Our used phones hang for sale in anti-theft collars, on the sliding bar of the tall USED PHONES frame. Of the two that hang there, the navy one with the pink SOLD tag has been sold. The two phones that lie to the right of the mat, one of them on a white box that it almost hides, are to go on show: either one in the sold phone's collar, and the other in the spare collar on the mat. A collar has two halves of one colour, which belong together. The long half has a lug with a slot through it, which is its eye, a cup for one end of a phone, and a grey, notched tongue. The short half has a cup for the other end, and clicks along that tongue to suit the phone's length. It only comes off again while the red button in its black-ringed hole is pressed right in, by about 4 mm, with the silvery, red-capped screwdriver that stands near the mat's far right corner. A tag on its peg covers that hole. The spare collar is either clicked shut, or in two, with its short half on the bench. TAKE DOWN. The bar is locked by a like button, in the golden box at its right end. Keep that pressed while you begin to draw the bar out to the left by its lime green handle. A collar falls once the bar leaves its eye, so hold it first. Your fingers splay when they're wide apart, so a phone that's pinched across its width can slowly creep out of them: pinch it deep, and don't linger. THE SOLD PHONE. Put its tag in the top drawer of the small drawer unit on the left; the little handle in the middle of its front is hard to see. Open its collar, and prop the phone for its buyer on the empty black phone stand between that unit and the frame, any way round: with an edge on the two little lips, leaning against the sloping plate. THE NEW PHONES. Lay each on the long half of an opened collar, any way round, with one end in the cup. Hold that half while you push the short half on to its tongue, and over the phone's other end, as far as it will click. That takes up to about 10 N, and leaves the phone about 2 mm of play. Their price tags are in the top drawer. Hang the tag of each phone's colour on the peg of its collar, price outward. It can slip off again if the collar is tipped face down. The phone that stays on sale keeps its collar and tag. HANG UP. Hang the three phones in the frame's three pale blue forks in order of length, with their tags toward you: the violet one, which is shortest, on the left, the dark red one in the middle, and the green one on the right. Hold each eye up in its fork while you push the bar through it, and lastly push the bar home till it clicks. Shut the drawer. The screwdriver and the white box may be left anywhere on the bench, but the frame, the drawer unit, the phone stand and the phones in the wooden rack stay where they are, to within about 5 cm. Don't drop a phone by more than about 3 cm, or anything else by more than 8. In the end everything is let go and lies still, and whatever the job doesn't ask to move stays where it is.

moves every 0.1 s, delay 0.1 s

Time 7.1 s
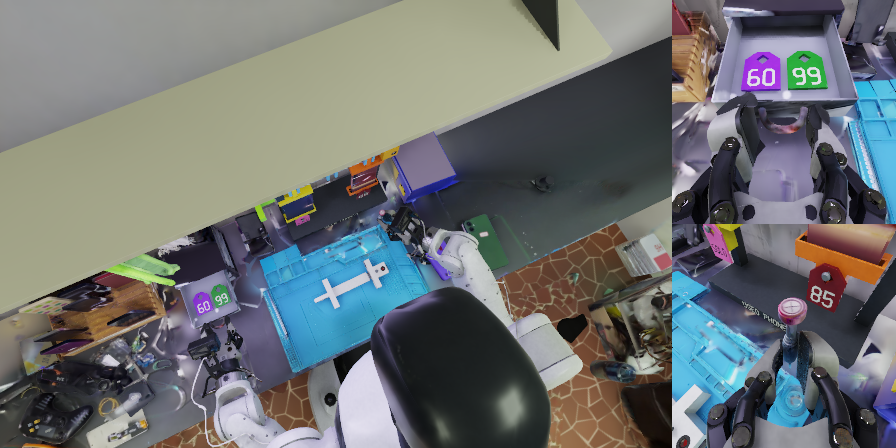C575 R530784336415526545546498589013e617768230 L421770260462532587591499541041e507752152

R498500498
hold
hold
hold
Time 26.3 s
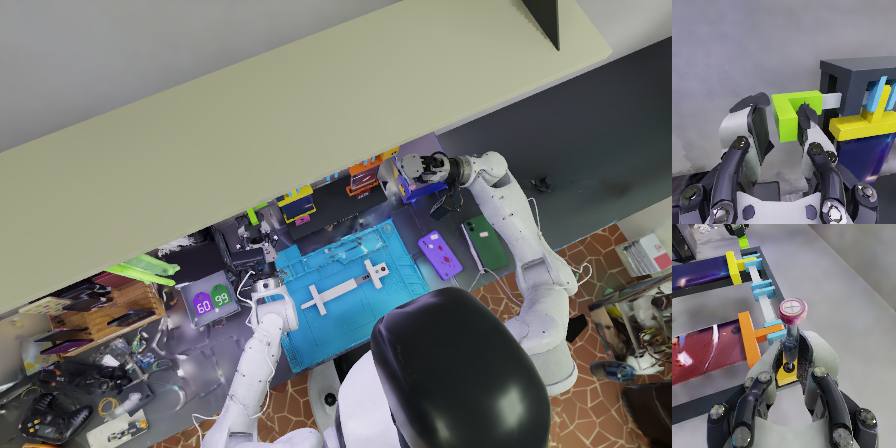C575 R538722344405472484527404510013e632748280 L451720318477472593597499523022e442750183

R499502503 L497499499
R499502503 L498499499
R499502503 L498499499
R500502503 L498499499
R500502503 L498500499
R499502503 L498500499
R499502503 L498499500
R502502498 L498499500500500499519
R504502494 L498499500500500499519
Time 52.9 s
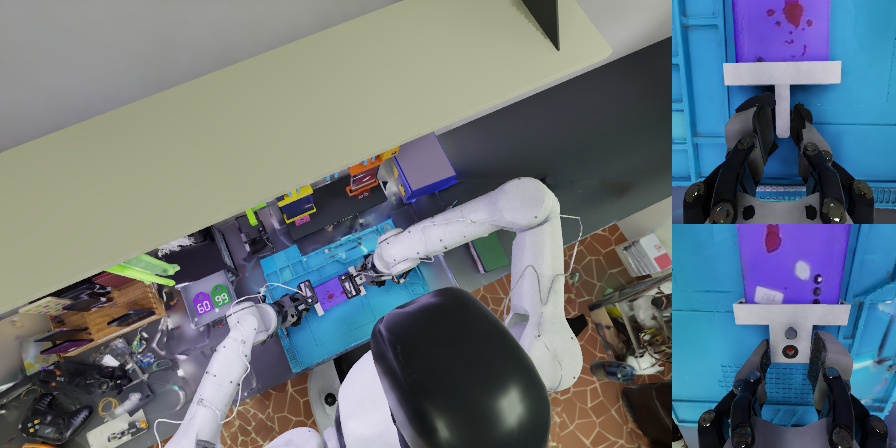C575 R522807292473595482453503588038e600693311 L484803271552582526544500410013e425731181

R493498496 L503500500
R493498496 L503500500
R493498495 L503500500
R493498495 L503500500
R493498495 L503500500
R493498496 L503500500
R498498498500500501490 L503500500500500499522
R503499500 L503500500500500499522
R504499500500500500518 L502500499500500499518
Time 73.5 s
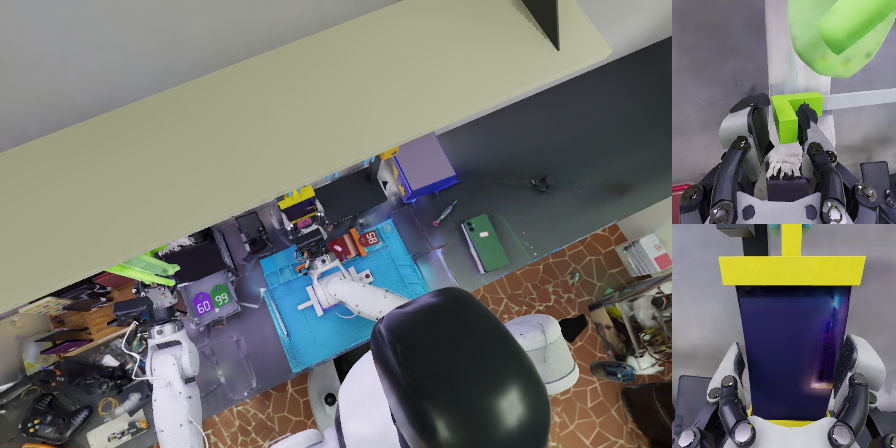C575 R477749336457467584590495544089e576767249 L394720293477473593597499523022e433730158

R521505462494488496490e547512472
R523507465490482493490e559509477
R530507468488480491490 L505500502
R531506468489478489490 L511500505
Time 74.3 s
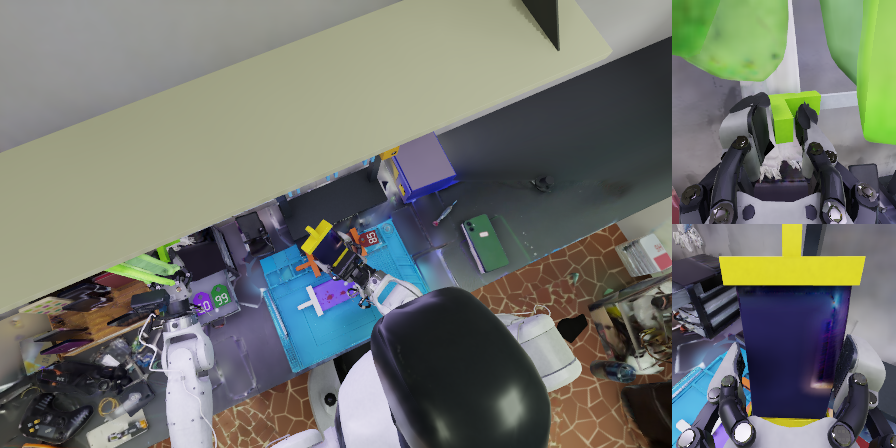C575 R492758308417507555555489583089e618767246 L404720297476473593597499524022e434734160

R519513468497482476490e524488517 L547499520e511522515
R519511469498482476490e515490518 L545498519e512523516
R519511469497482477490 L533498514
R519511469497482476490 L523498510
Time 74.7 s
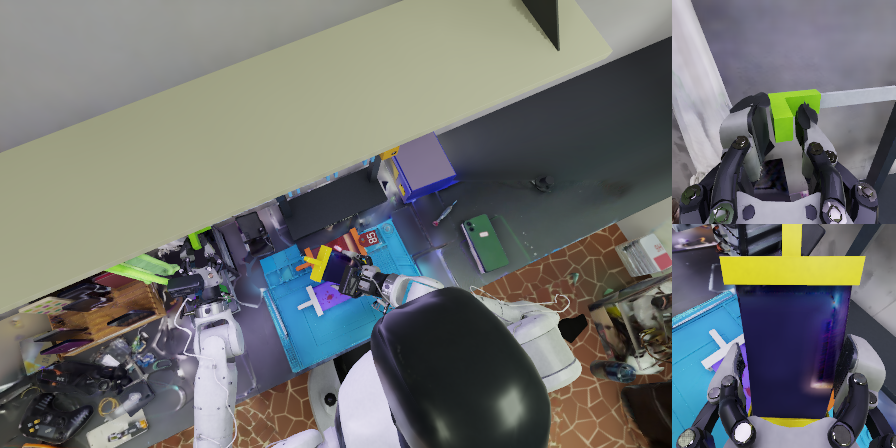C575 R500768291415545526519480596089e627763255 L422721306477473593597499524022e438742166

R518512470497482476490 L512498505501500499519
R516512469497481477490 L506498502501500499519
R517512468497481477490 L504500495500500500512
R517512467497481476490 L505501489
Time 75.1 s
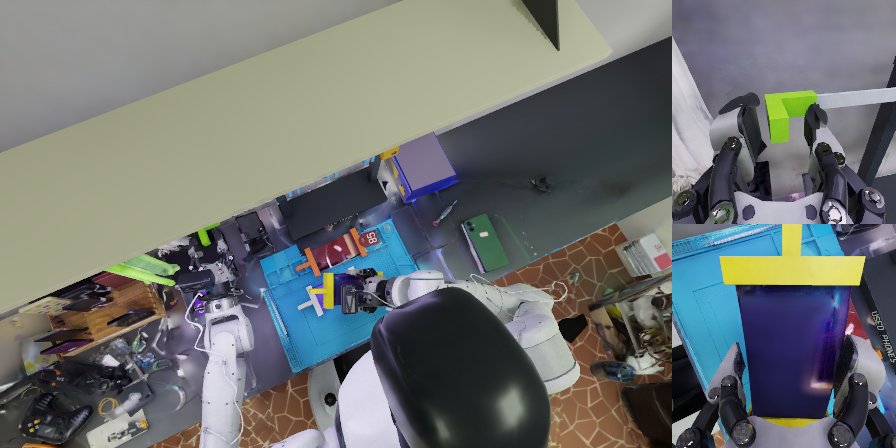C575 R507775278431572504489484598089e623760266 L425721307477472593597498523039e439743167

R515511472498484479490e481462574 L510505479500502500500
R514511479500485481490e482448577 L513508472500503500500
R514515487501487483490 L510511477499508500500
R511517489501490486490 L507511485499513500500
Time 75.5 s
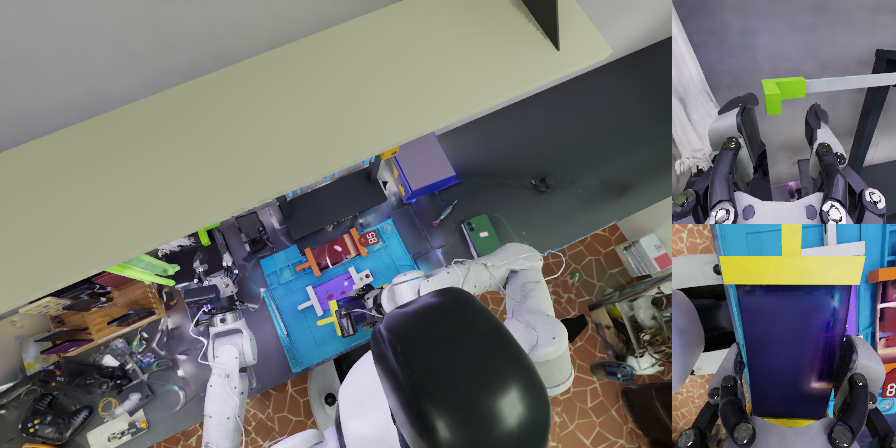C575 R514781265455588486464496593089e615749288 L429723298481472594598498519040e439739159

R508526489499493489490 L501511490499513501500
R506532491499494491490e491491509 L499512492498513501500
R504539495499497495490e498494505 L500514492498518501500
R503541499 L500516492498522501500e488488505
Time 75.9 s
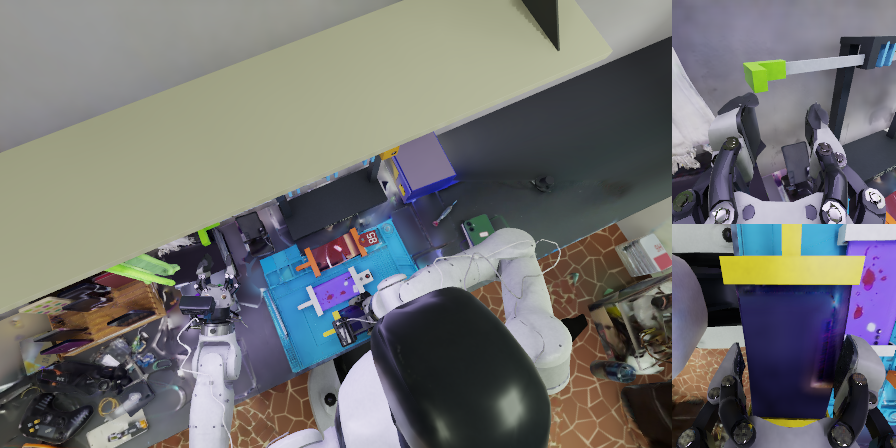C575 R516794260469593481454502589089e610743295 L433728294507473596600499492040e435732156

R505534500 L498519491498526501500e487493514
R504524498 L499520490498529501500
R502512498e497492507 L496520491497526502500
R502505499e496488511 L495517492497523503500
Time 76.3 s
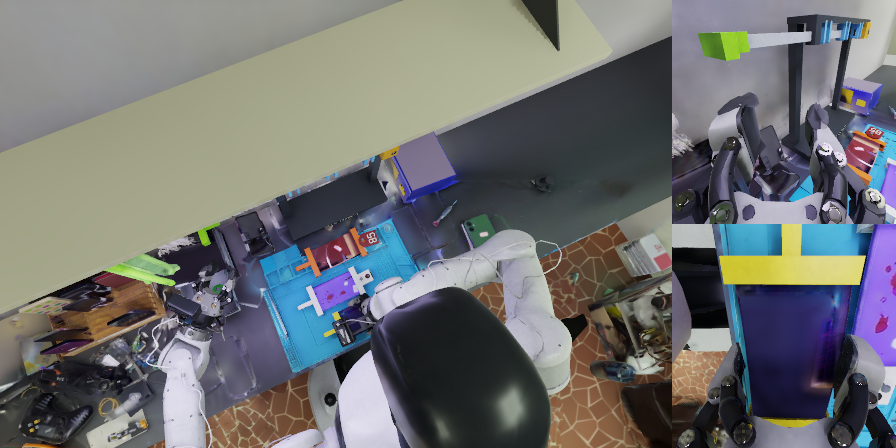C575 R517804260470593481454503589089e611743295 L435736289546477586588499452040e429729164

R502501502 L496514493496521504500
R501501501 L495512494495520505500e472469538
L494512494493518509500e467449539
Re496490508 L494516490490518513500e471444540
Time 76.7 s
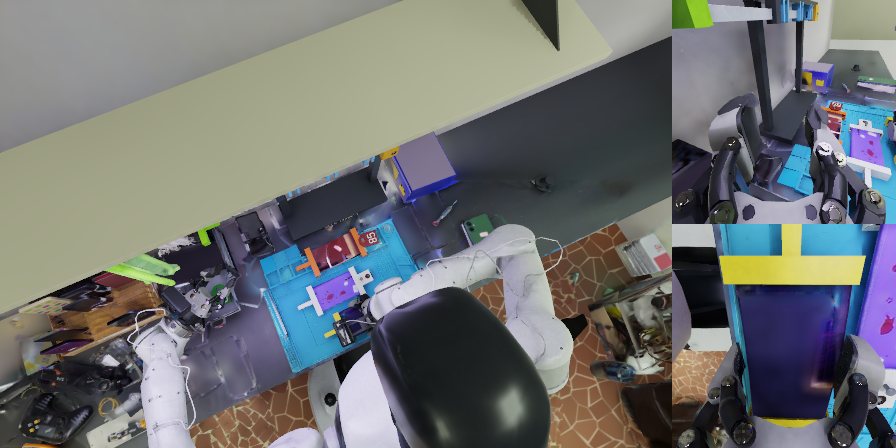C575 R517804260470594482454503589089e610740297 L436742286570485570571500430040e423724176

Re495487510 L491516488487517516500e478444536
R501500502 L488515487486515520500e483445533
L485512487485512523500e488445524
L483510487485510525500e492445518
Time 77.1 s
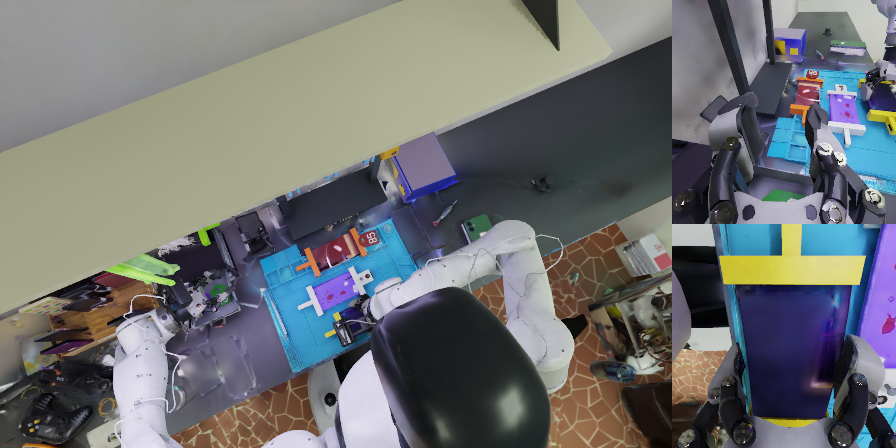C575 R517805260471594482454503589089e609738299 L436748284581505558558501419040e416709186

Re495489508 L483507488486507526500e496445511
Re495488509 L486505490487505526500e500447506
L488504490486504526500
L490504490486504527500
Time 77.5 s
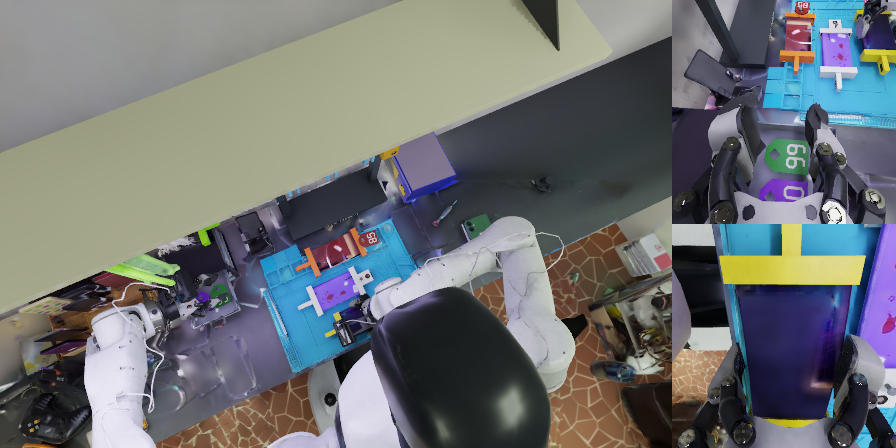C575 R517805260471594482454503589089e608736300 L432754280577545546550502414040e415689191

L490504490486504528500
L491503490486504528500
Re495490507 L492503491486504525500e516457516
Re495489507 L493503491488504522500e519460522
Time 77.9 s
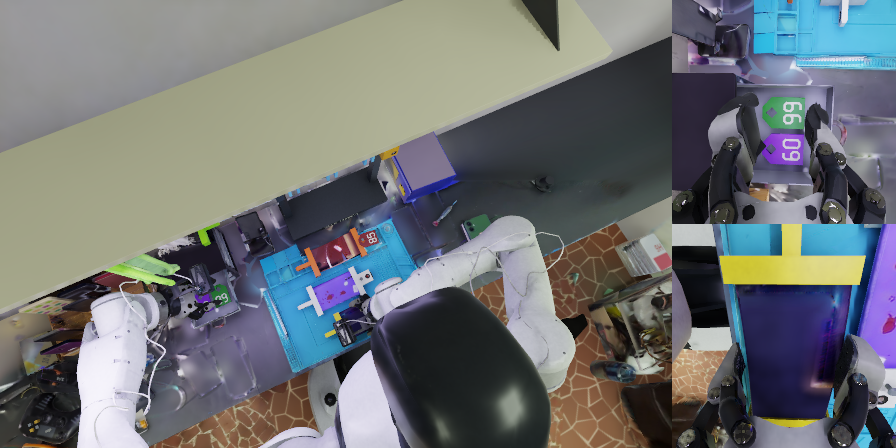C575 R517805260471594481454503589089e608735301 L429759277553579529545502411040e419671194

R500500502 L491506492490503519500
L491506492491502515500
L485511492493501513518
L479516491494500513518e514487523
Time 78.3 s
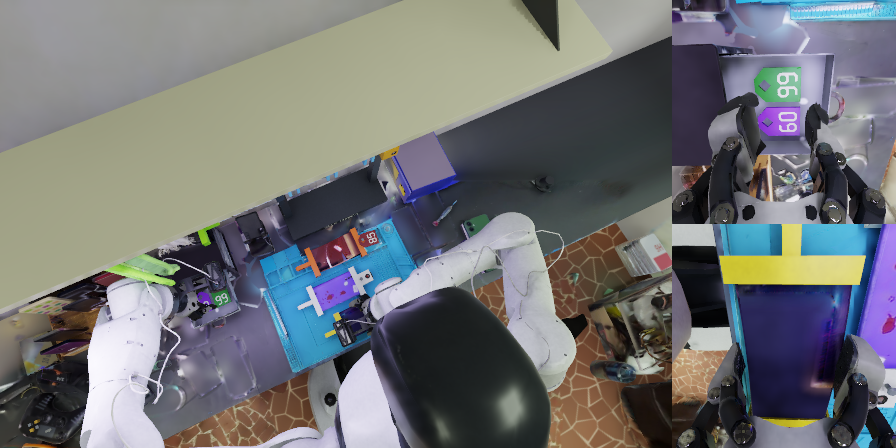C575 R517805260471594482454503589089e607733302 L424763274531594515542501409043e425659202

L481515491495500510523e514488524
Re496493504 L485512492496500507514
Re496493504 L492507496498499503508
L498502498
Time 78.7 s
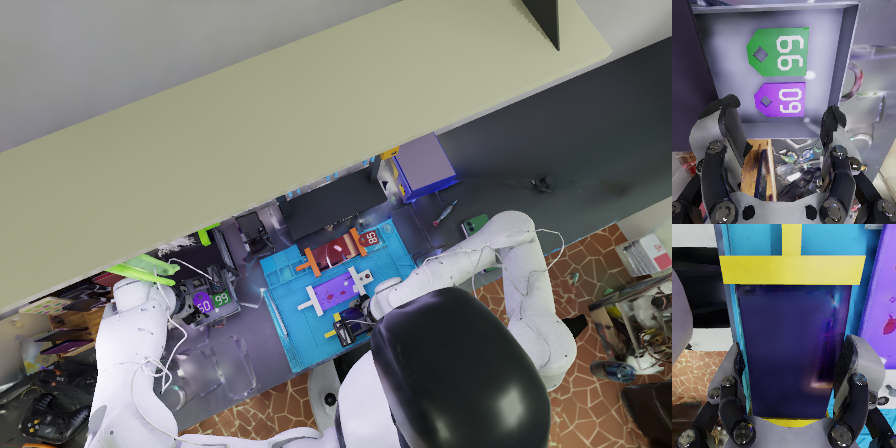C575 R517805260471594481454503589089e607732303 L417769271519598510542501409069e429655209

hold
hold
hold
hold
hold
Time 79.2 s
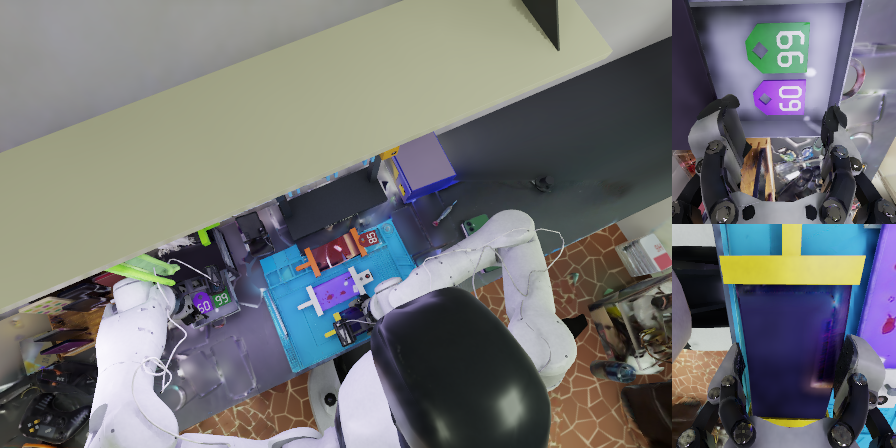C575 R517805260471594481454503589089e606731303 L417769271518598510542501409069e429656209

hold
hold
R500505500 L500507501
R500511500 L499514501
R500513500500499499514 L499518501
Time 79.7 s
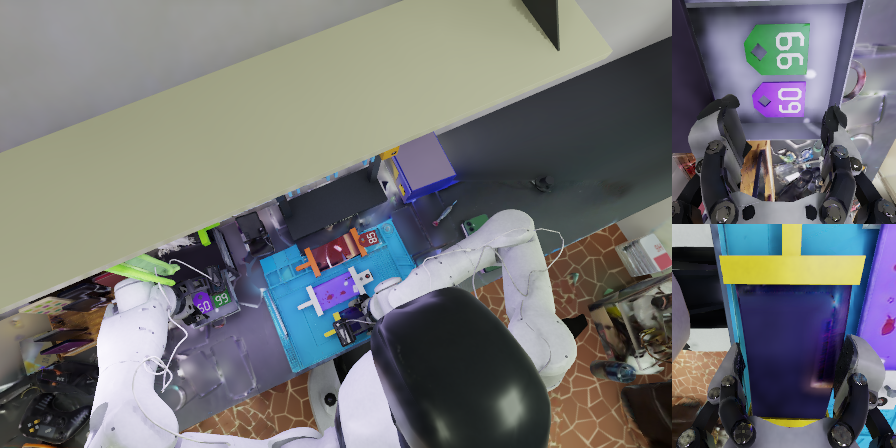C575 R517806261470594482454503589089e606731303 L417771271519598509542501409069e429656210

R501512499499498499507 L499518501e503506516
R500507499 L499516501e504504516
R503504499 L499514499
R502502499 L499508499
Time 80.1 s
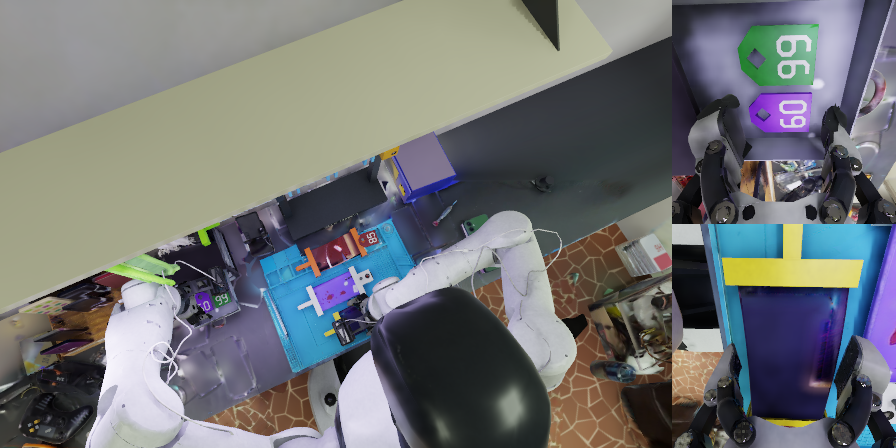C575 R516809261471594481453503588096e606732303 L417777271518598510542501409069e430658215

R502501499 L500504500
R502494499 L499501501500500500474e505498508
R502486499 L500501501500500500474e506497509
R500475502 L499501499500500500483
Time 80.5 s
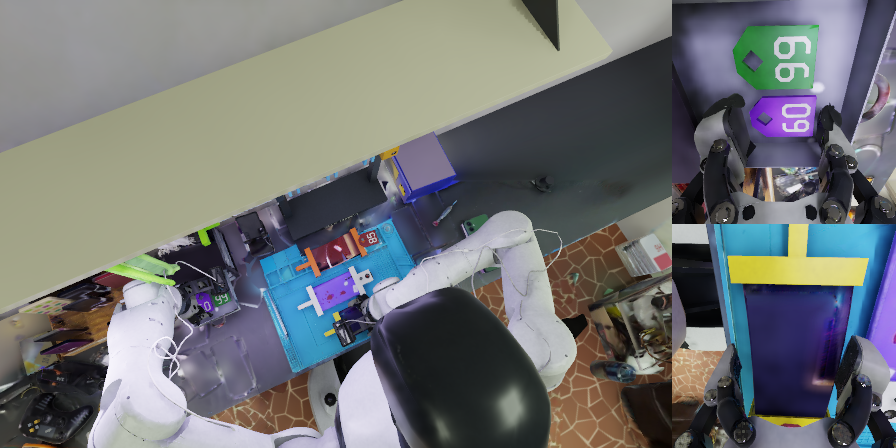C575 R517808260471594480453504588096e606731303 L417778272519598510542501409058e430659217

R500468504 L499502498500500500489
R503472510502499500500 L499502498500500500489
R506478516502497500500 L500501498499500500489e505498507
R512486525502496499500 L500498498e507496507
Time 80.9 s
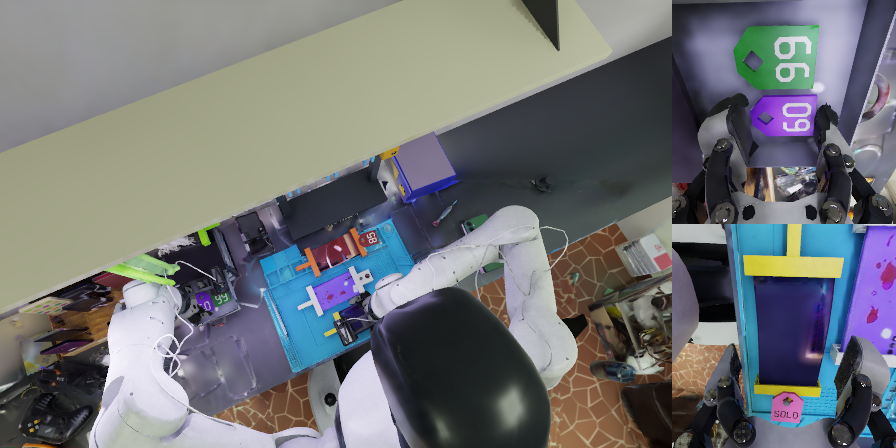C575 R518797262472594480451504587096e608727305 L417778272519598510542501409056e431658218

R515491532502495499500 L499495498
R522492544503493498500 L499482500
R527490555503491497500 L501469502
R530488563504491497500 L500470503
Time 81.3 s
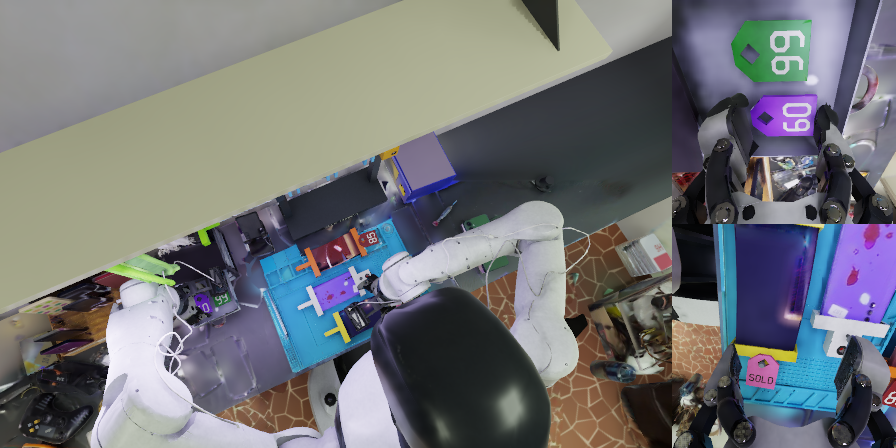C575 R526793275477595479441504581096e617720305 L417774270519598508543500410056e433656218

R531488566504491497500 L500477503
R532488567504490497500 L501488501e511490505
R532488567504490497500 L501495502e511493510
R532489563504492497500
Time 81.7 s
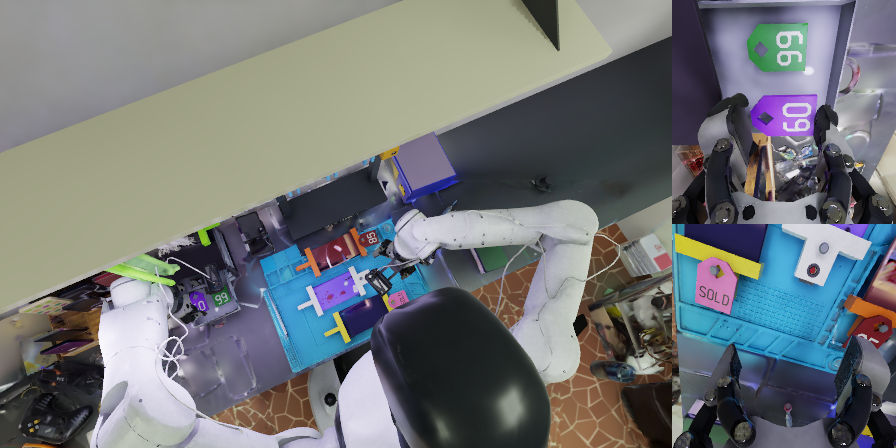C575 R539789299486597480428504569096e628710303 L417767271519598509542500409056e436651217

R532490560504492497500
R536496554505495496500
R548499556508496492500e489419500 Le507497508
R557504553509500491500e499449494 Le509497510
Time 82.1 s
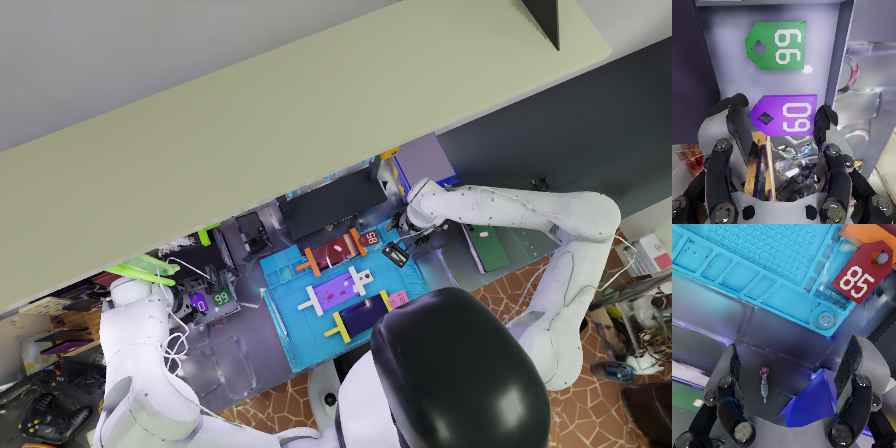C575 R550788319490598482421503561096e630696303 L417767271519598509542500409056e437650218

R559508546510503491500e510479491
R551514531508504492476
R544516521507505493476
R541516518506505494462
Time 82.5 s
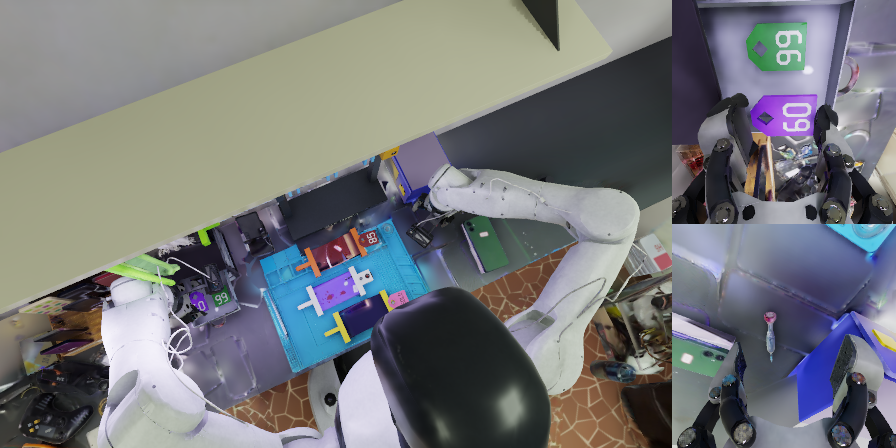C575 R572792336502600495423504563081e633686300 L417767271519598509542500409056e439650220

R539516517506505495474 Le509498510
R529512512504504496476e503497497 Le510498511
R520509506502503497488e497492500 L498500499
R510502505502501498494
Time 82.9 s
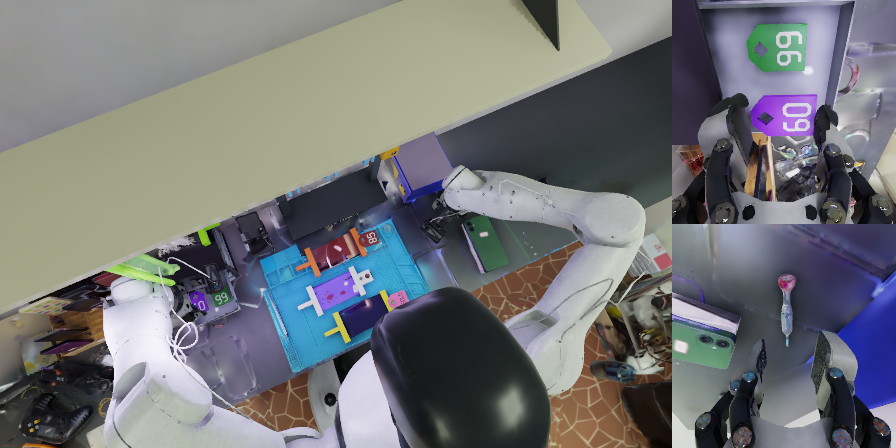C575 R585798342508600502427505568043e636687299 L417767271519598509542500409056e441649223

R504500503
hold
hold
hold
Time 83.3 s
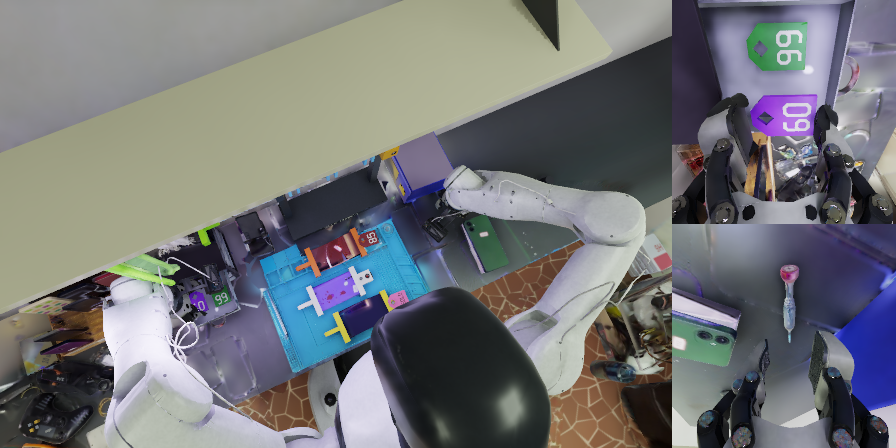C575 R587798342509600503427505569040e636686299 L417766271519598509542500409055e441649223

hold
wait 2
L507501500
L514501499
L531501498
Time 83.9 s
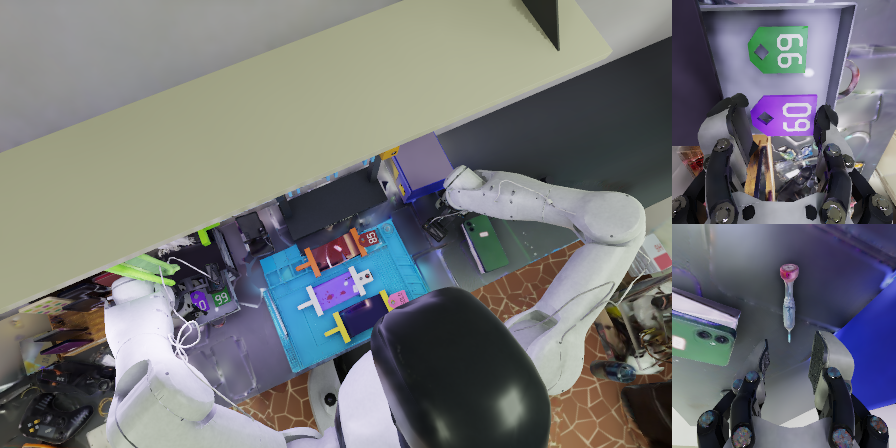C575 R587798343509600503427504569040e636686299 L418767271519598509543501410055e443649223

L545500499
L560502499
L568504500500499500490
L571509505500495500490
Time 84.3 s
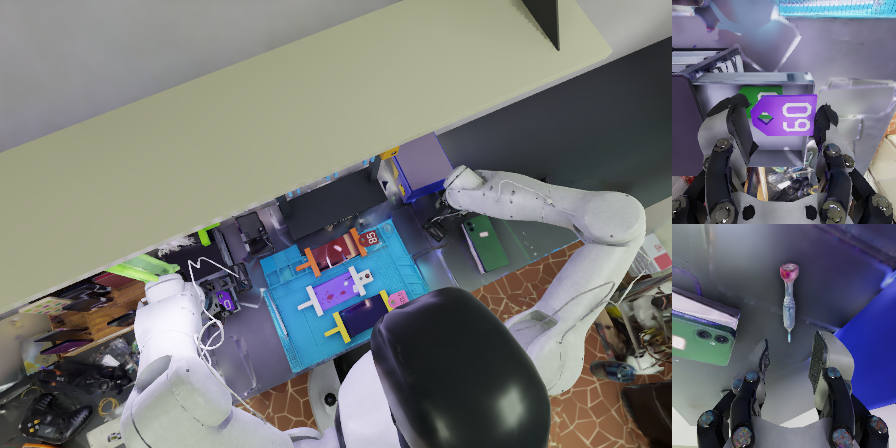C575 R587798343509600503427504569040e636686299 L437768272518598511544501410055e451643225

L570513509499491500490e525494513
L568518512498488500490e522502517
L568520517499486499490
L568522517499486499490
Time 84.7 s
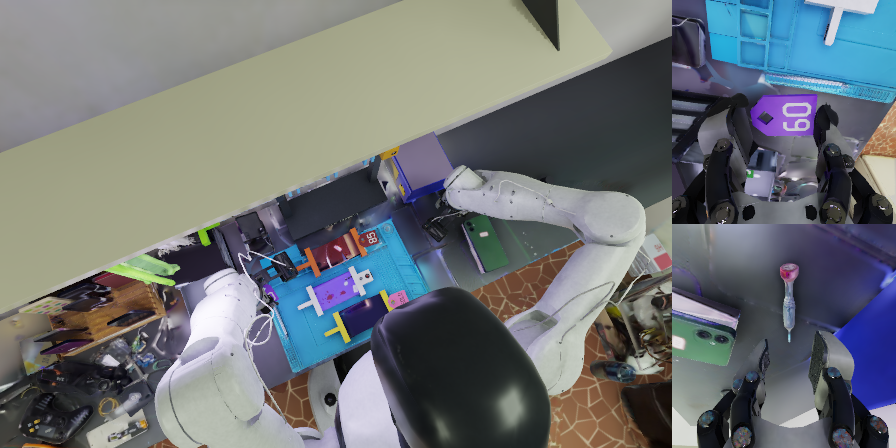C575 R587798343509600503427504569040e636686299 L464773279516598514560502420055e462641231

L567522516499486499490
L567523517498486500490e516519524
L567523518499486500490e511523525
L564519518500487498490
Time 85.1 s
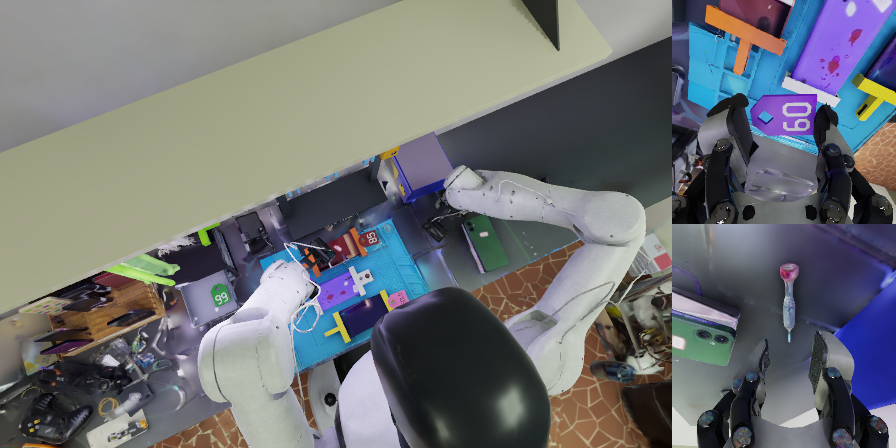C575 R587798343509600503427504569040e636686299 L489782288511598517578502437055e472647241

L557518514499489499490
L547516508499492499490
L542516501500495499490e499524515
L536517494e493525514
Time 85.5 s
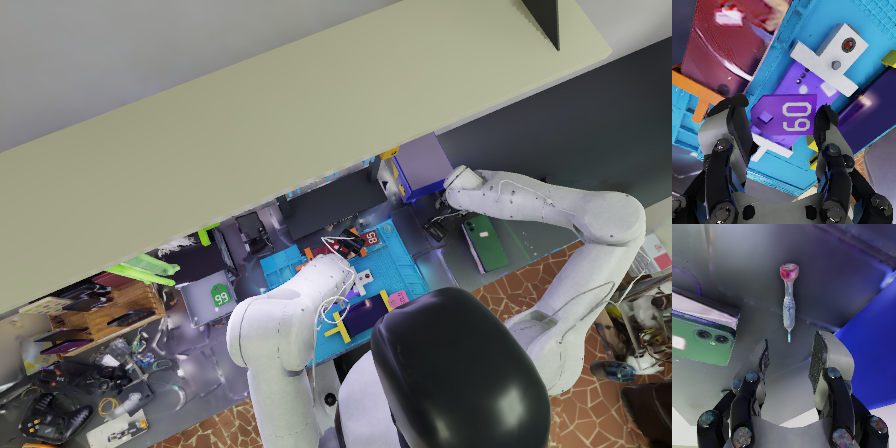C575 R587798343509600503427504569040e636686299 L509789294509598519587502450055e478656249

L538518487
L528514488
L519509491e497515507
L509504496e492510504
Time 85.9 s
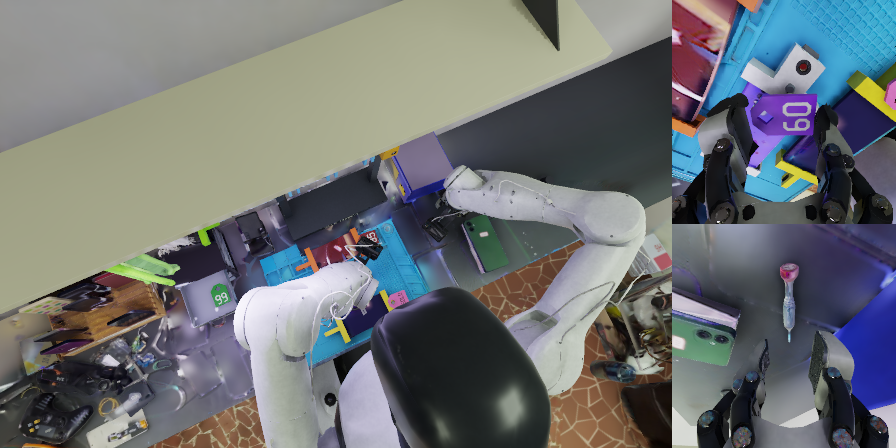C575 R587798343509600503427504569040e636686299 L520795291509598519587502451055e478664254

L505501497
hold
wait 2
L503500501
L505501501
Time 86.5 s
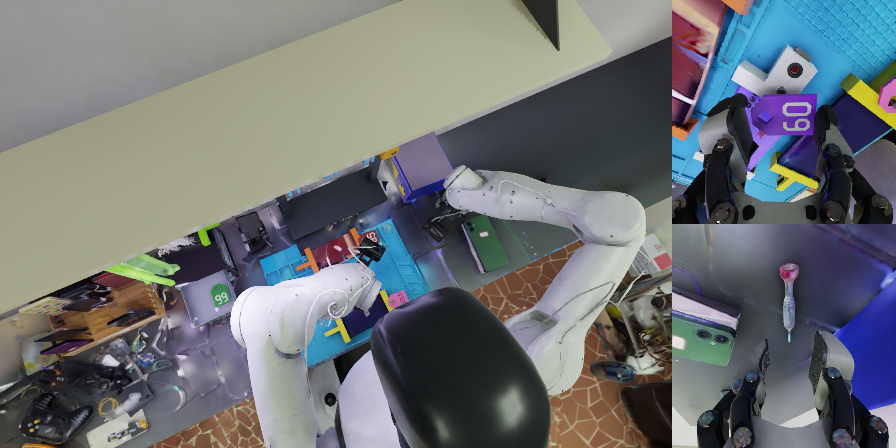C575 R587798343509600503427504569040e636686299 L522796290509598519587501452055e477666255

L505501501
L505502501e492509502
L505502502500501500490e490511503
L507502501
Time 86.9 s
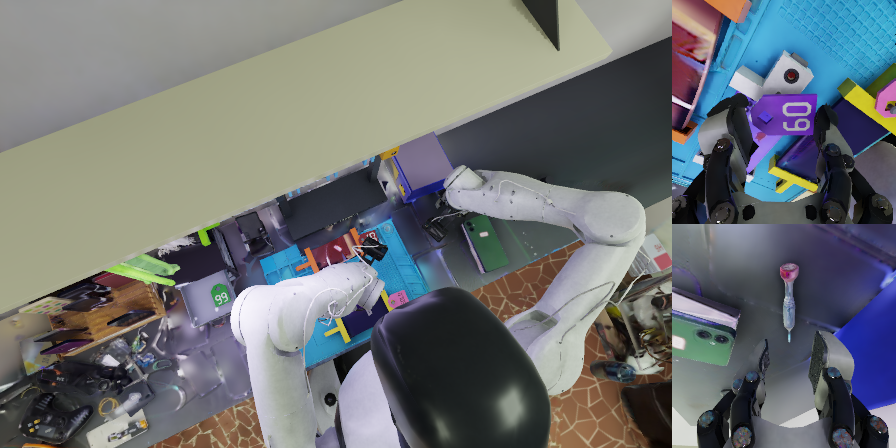C575 R587798343509600503427504569040e636686299 L524796291509598519587502451055e476668255

L505501501
L504501501
L505501501e494508502
L506501501e493510502
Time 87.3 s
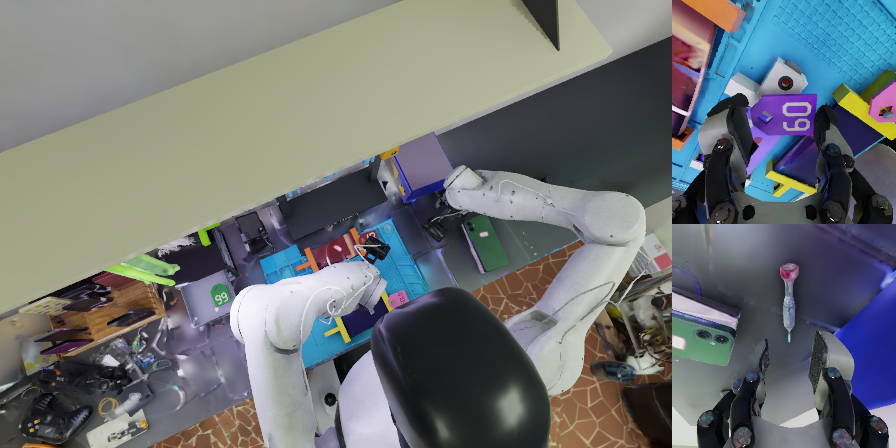C575 R587798343509600503427504569040e636686299 L525797291509598519587502450055e475670256

L505501501500501499490
L504502501
L503504501
L503504500
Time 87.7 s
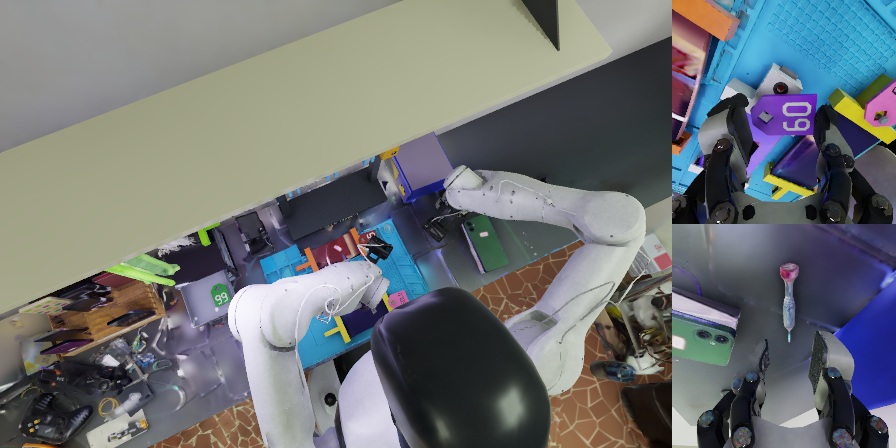C575 R587798343509600503427504569040e636686299 L527798292510598519586501450055e473672257

L501504500e493510502
L500505500e491512502
L501505499
L501505500
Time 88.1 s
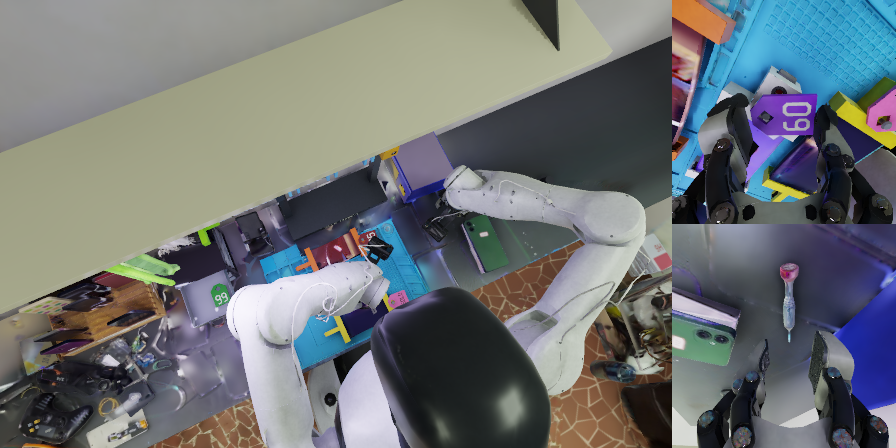C575 R587798343509600503427504569040e636686299 L528799292510598519586501449055e472675257

L500505501
L500504500
hold
hold
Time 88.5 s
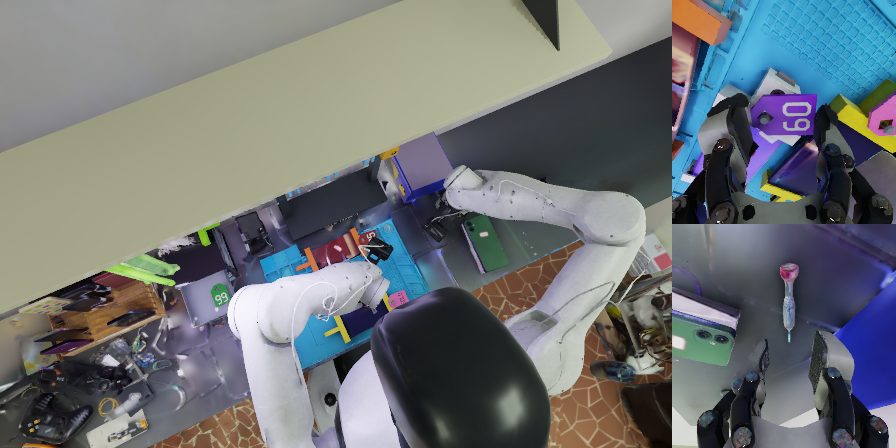C575 R587798343509600503427504569040e636686299 L528801292510598519586501450055e472677258

hold
L500500500500500500516
L500500500500500500516
L500500500500500500512
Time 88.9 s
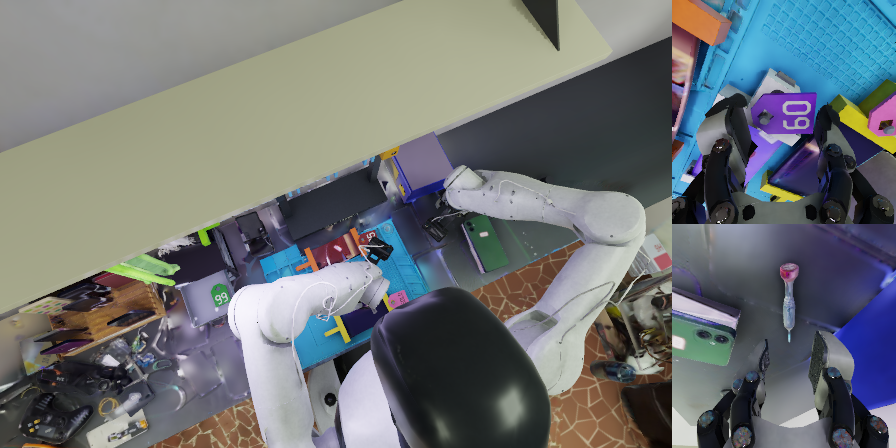C575 R587798343509600503427504569040e636686299 L528801292510598519586501450063e472677258

hold
hold
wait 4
L500494500
L500487500
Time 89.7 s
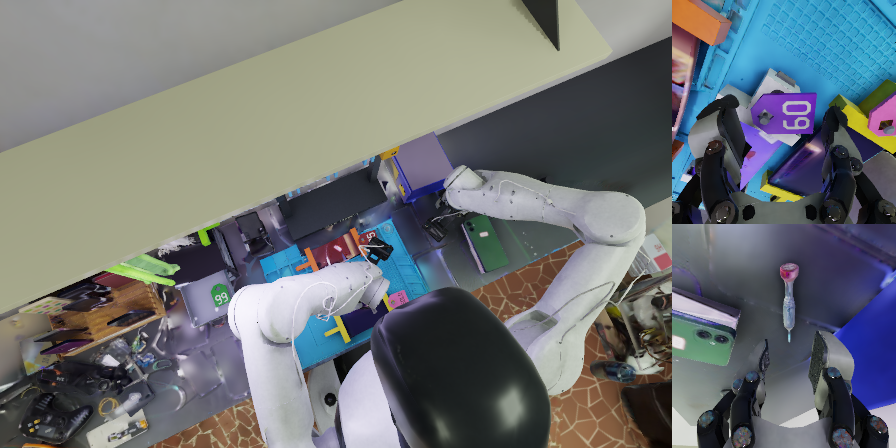C575 R587798343509600503427504569040e636686299 L528801292510598519586501450070e472676257

L501480499
L501476499
L504483497500503500500e492493496
L507491495500506500500e494499498
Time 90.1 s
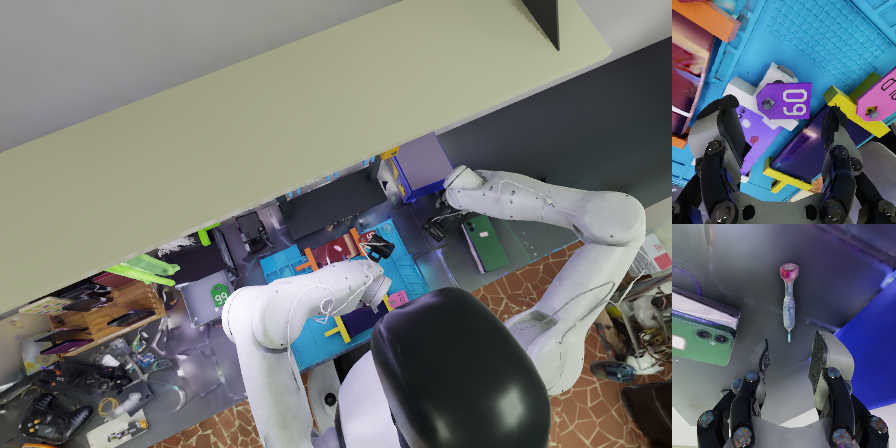C575 R587798343509600503427504569040e636686299 L528793292510598519586502449070e471672256

L516498489500510499500
L521500485500514498500
L531501478500522498494
L538501475501527499494
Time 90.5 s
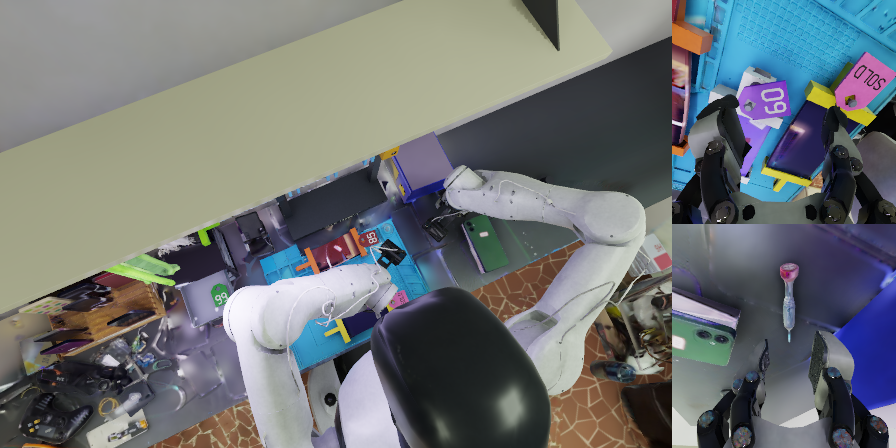C575 R587798343509600503427504569040e636686299 L535792287514597518576501435069e472672256

L538501474501526499493e514509505
L533501477501523499500e507513505
L524501482499515498500
L516500487499509499500
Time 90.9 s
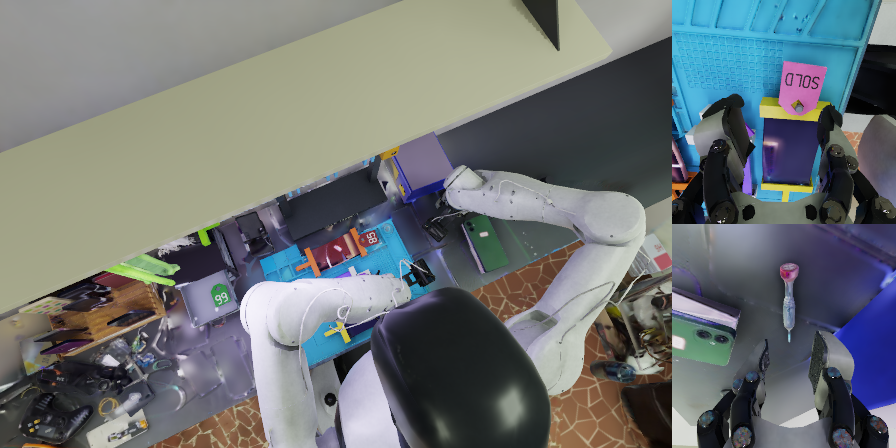C575 R587798343509600503427504569040e636686299 L550793277521597513549501413062e478674258

L506500495500504500500
L503500498e496505501
Le494505501
hold
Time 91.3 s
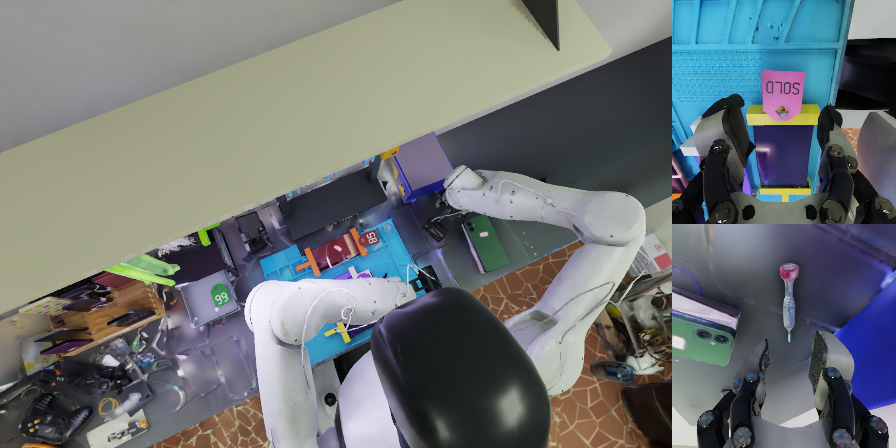C575 R587798343509600503427504569040e636686299 L553793275522597512543501410062e479675258

hold
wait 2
L502504502500502500500
L505510504500505500500
L505517502500505500500
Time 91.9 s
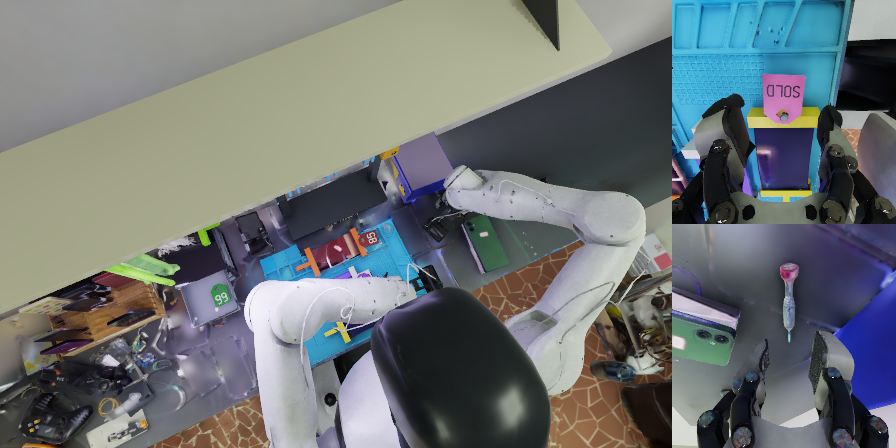C575 R587798343509600503427504569040e636686299 L554794275523597511542501409062e479677259

L504521502500504500500e497527505
L502517500e491527504
L502511497
L502505498499500499469
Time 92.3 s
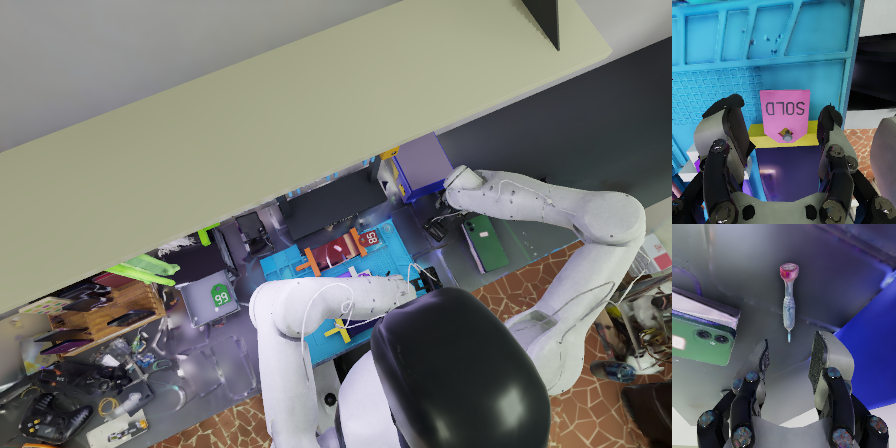C575 R587798343509600503427504569040e636686299 L555800276523597510537501407062e479684260

L500502500500500500469
L500501500500500500480
L500500499500500500490
L500500499500500500490
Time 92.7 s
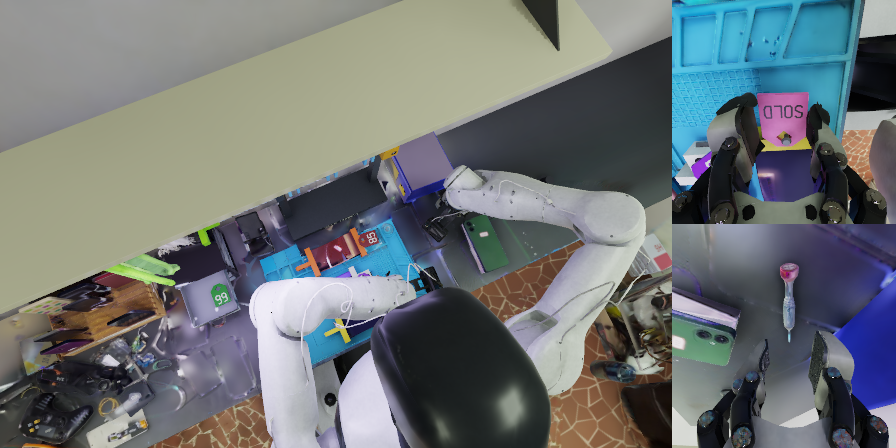C575 R587798343509600503427504569040e636686299 L556801276524597510538501407042e479685260

L500501499500500500490
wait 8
L500499498
L499498497
L499496497
L500494500e489506499
L501495501e488510500
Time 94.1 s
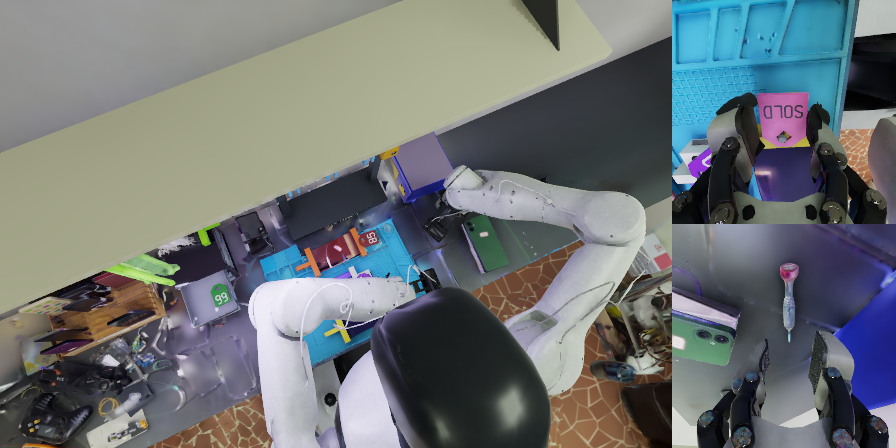C575 R587798343509600503427504569040e636686299 L555800275523597511537502407042e478686260

L502496500
L501495500
L500495500
L500495501
